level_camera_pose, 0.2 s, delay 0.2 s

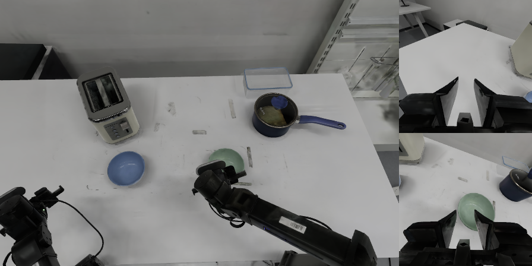R 52 749 294, -7 66 74, 94 -21 27, 38. L -490 703 194, -56 58 59, 73 0 68, 34. Camera 862, 0 86 51, 100 0 0
R513687324493566574594479527038 L378676298444558559573500568034

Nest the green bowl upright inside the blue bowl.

R511688321494566575594478526037 L378676299444558559573500568036
